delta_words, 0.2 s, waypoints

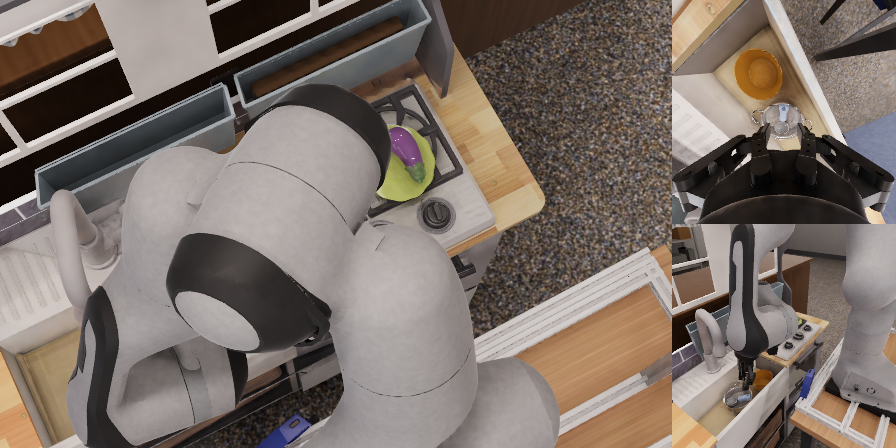R -231 1439 285, -20 98 2, -10 0 -100, 42. Camera 1433, 0 96 29, 100 0 0

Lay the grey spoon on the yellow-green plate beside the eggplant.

R left 8 down 3 tipnear 1 tipleft 1 close 1
